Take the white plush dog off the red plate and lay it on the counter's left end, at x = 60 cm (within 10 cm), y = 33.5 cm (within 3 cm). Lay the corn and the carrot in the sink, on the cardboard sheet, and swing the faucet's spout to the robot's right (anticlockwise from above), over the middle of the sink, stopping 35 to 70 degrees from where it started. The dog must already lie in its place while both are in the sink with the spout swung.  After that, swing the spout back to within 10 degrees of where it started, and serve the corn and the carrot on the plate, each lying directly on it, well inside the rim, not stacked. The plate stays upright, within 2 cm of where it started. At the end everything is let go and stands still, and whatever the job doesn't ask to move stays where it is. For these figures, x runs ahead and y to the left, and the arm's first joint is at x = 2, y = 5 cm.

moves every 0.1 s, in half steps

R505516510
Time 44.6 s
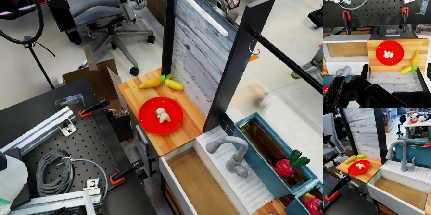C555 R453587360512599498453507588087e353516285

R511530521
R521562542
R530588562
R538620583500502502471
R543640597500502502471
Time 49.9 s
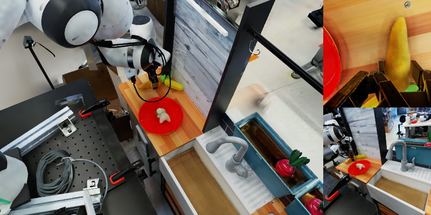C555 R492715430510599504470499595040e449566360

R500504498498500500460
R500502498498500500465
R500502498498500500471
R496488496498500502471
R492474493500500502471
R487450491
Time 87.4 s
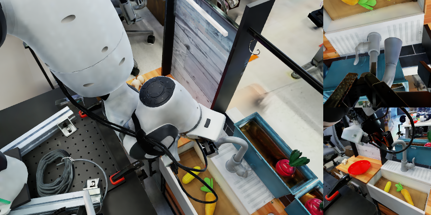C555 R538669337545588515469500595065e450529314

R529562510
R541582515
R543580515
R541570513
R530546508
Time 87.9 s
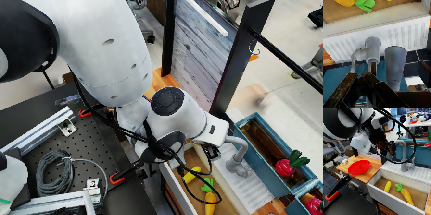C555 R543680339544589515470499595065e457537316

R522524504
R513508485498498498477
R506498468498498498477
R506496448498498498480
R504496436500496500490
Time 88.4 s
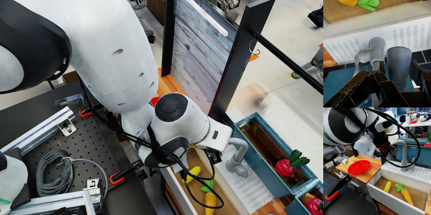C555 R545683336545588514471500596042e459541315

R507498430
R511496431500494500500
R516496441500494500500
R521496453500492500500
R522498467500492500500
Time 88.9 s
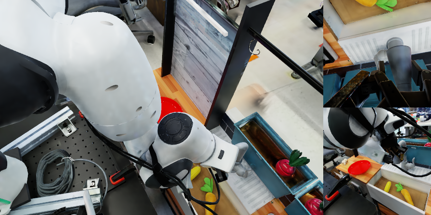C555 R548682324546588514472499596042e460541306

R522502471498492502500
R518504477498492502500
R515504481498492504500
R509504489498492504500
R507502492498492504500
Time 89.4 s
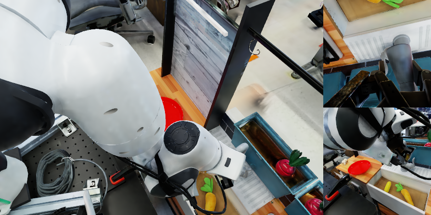C555 R551682320546588515472499596042e460542301

R498502502496492502512
R491502507496492502512
R489502509496492502510
R490502505496494502500
R492500501496494502500
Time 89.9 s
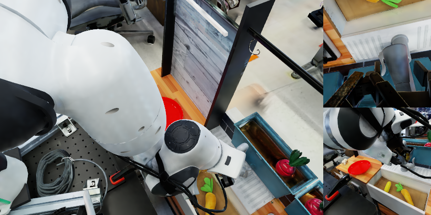C555 R551682321546588515471499596054e461542301

R492500497496496502500
R492500495
R492500495
R492500495
R492498497
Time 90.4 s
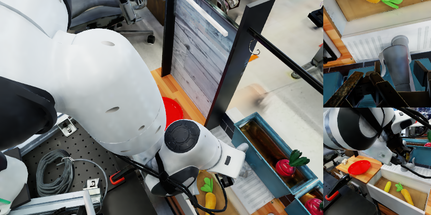C555 R551683321545588515470500595054e461542301

R494498498
R496496498
R496496498
R498496498
R498496498
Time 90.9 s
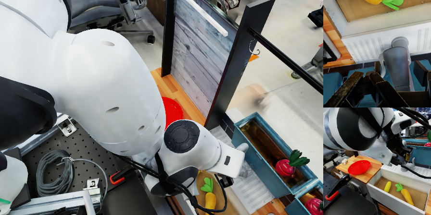C555 R550683321545588515469500595054e461542301

R498496500
R498496500
hold
hold
hold
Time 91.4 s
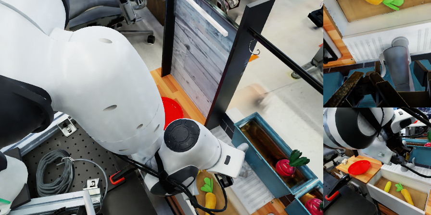C555 R550682321545588514469500595054e460542301

hold
hold
R493500514500500500488
R484500527500500500488
R477500544502500500491
R474498556
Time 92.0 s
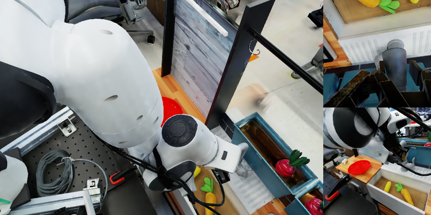C555 R547683324543589514467501594042e460541304

R480496561
R486494561504506496500
R492494556504506496500
R499494550504506496500
R503494542504506496500
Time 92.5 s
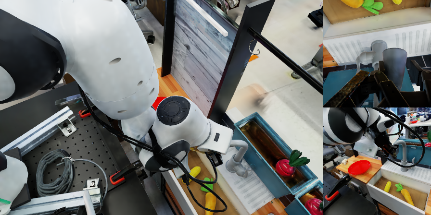C555 R544683335542589514466501594043e459540313

R508494535504506496500
R510496527504506496500
R510496523504508496500
R511498513504508496500
R511498509504506496500
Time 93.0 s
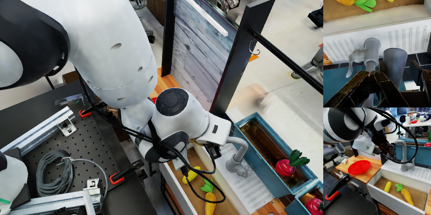C555 R544683340543589514466501594043e458540317

R512498505504506496500
R512498501504506496500
R512500501504506496500
R512500503504506496500
R512500505504506496500
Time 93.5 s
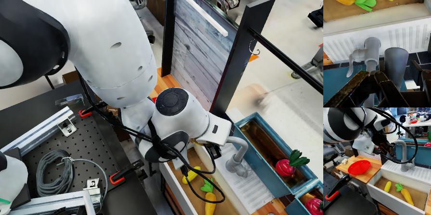C555 R544682340543589514467501595043e458540317

R510500505
R508504505
R504506502
R504506500
R502508500
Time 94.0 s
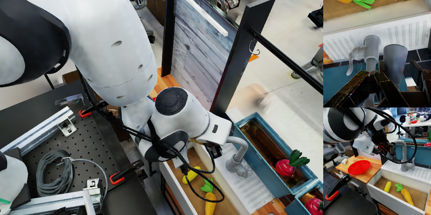C555 R545682340545588514469500595043e458540318

R502506500
R502504500
hold
hold
hold
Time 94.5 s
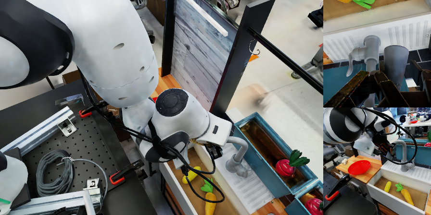C555 R546683340545588515469500595043e458541318

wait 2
R492484497500498500506
R484470495500498500506
R471456486498492502500
R456442477496486504500
R443458460493478508500
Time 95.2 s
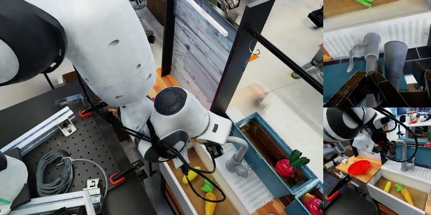C555 R545679340545588515467500594049e457539315

R434478445491470509500
R435516429487458515500
R441544422483448517500
R461566421481438519500
R483580427481432519500
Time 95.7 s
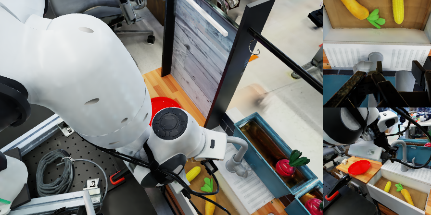C555 R535684327532593518444504583049e457538298

R510588439481428517500
R532590446483426515500
R546590449483426513500
R554590450485426513500
R556592444485428513500
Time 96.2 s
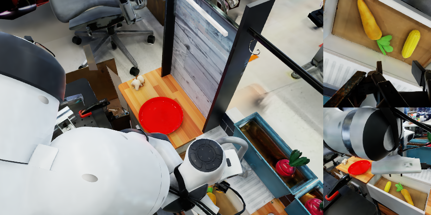C555 R537701316514598516415504552049e460553276

R556594438485430513500
R550592443487440511500
R546590449489448509500
R534574466492462505500
R527558480494472504500
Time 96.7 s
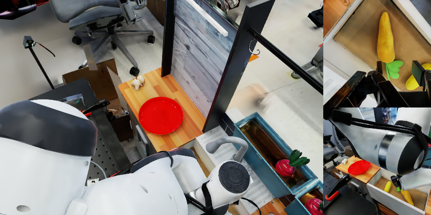C555 R543717307503599512403500524049e464571271

R521534489496480502500
R519514493496486502500
R515498493496488500500
R513490493496490500500
R511488493496490500500
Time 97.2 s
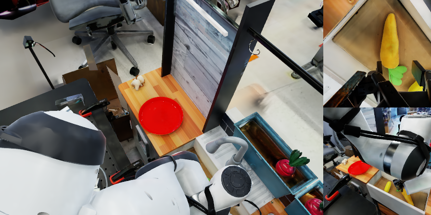C555 R545721306502599512402500520049e465576272

R509488493496492502500
R506490494496494502500
R502494496
R498496496
R496500498
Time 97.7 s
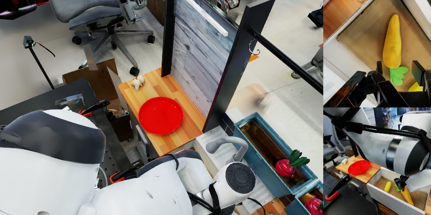C555 R546720306501600510401500517049e465576272

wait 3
R498518500
R498538502502504500500
R500564504502506500500
R504588504500510498500
R510592505500508498500
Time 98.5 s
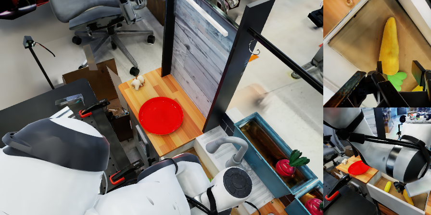C555 R543727305499599511402497519049e466581272

R515588509498506496500
R521568512498504494500
R525550512499504492500
R526532508499502492500
R522520504499502492500
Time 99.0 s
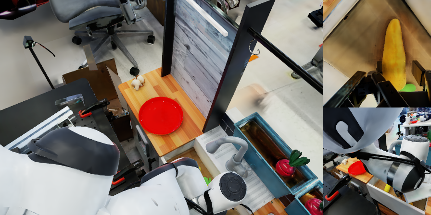C555 R544737307499599511402497520049e467590274

R520514501498502494500
R518510501498502494500
R516510501498500494460
R514510503498500494460
R512510505498500496460
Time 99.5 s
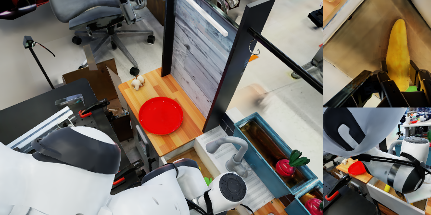C555 R545738306501599511402498520036e467591275

R508508505498502498463
R504506502500502498471
R502504502500504500471
R498486498502504500471
R496466496
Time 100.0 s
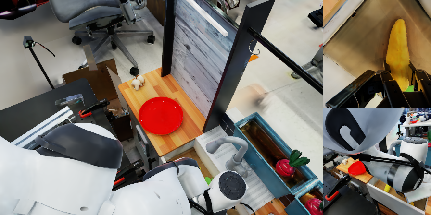C555 R546738307502599510402500520028e467590276

R495424492e497424488
R491386485e491388481
R483354483
R473338478
R461358481498496506490
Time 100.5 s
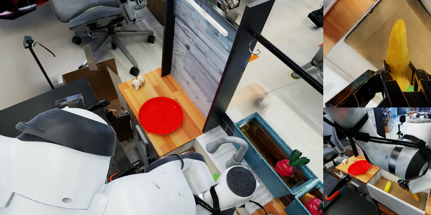C555 R551722305506599510403504522028e467580276

R453382485499496508490
R446422492499498510490
R448452496501498510490
R454470499501498510490
R460478501501498510490
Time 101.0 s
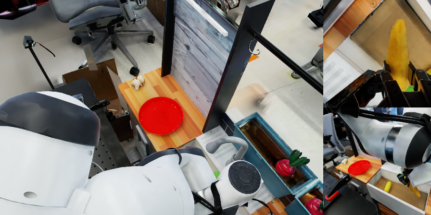C555 R549713304506599510402504522028e465569273

R464478501501498510490
R468478500499498508490
R472478498499498508490
R480482497
R488488497
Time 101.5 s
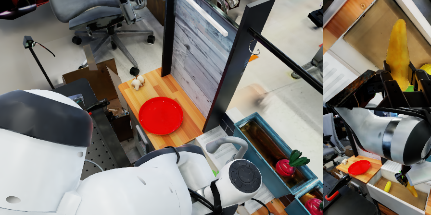C555 R546711304502599510402500522028e464567272

R494496500
hold
R502506502
R504506500
R506506500
R506506500
R506506500
R506506500
R506506500
R506506500
R499504514
R490502529
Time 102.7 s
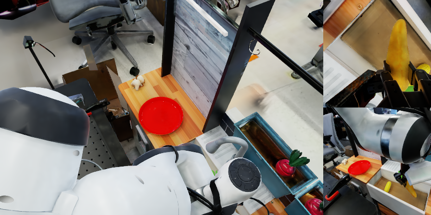C555 R544710304501599510402499521028e463565272

R472494558500502498490
R452486583500506498490
R425472603500510496490
R400458607498512496490
R377442596498514494490
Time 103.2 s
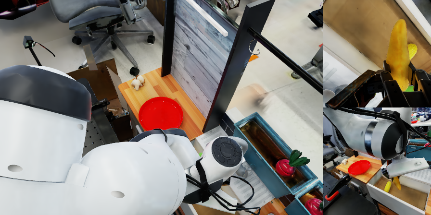C555 R535710322501599514403498523028e464561278

R362432583496516494490
R364432579496516494490
R372436581494516496490
R396448605494516498490
R417460627494514498490
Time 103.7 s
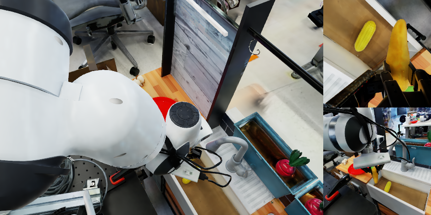C555 R515703342502599513405498530028e463548292

R440472644494512498490e488456638
R455482651494510498490e491474636
R466488646494510498490
R476492639496508496490
R488504617496508496490
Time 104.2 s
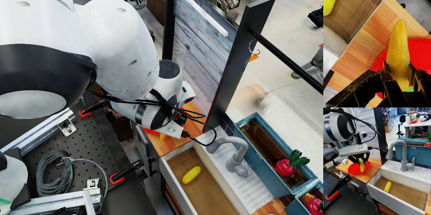C555 R506701372502599511405499532028e462546314

R493518600496508498490
R497542570496508500490
R501562548498508500490
R504570526498508500490
R507570513498508500490
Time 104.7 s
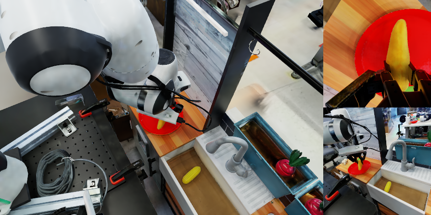C555 R504706383503599510405499533028e463551324

R507556509500506498490
R509542509500506498490
R509524509502504496490
R507512509502504496490
R506506506502504496490
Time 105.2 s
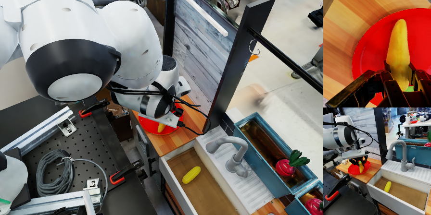C555 R504714384502600509406499533028e465557327

R506504506502504496490
R504504506502504496521
R504504504502504496521
R502504504502504496521
R500504502502502498513
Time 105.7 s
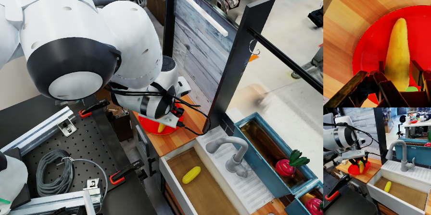C555 R505714384503600510406500535047e465558327

hold
hold
hold
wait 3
R500482498
R500466498
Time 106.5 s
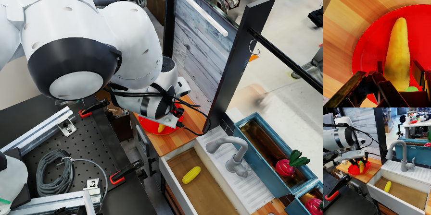C555 R505714385504599510406500535048e465557327

R501438488502504500500
R500412476502508502500
R498402440504514504500
R497400406505518508500
R497418365507526511509
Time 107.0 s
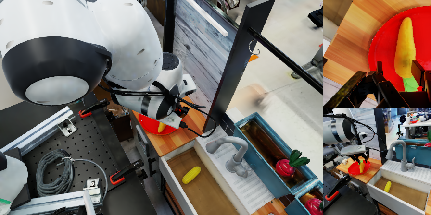C555 R510703379505599514409499542049e463550318

R497436343511530515509
R502464334513532515507
R505484336517534515500
R519502347519534513500
R530514360521532512500
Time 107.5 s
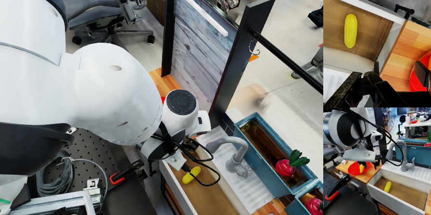C555 R516699346503598519422490562058e462547294

R548528381521528512500
R563538396521526512500
R569558429515518509500
R567572457513510509500e521594451
R551588494510502507500
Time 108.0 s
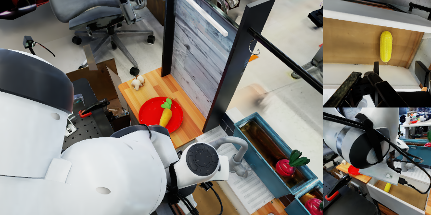C555 R527707325504596527434483573058e462557276

R535598516508498507500
R520588525504496506500
R510576523502496506500
R507548519502494504500
R507524511500494504500
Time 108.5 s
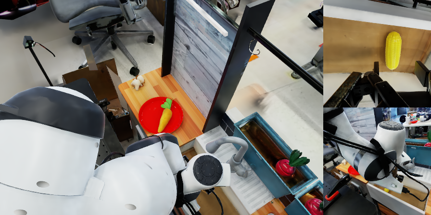C555 R530721328503596529435480573058e466571276

R506508504
hold
R498498502500494504500
R494498504500494504500
R494498504500496504500
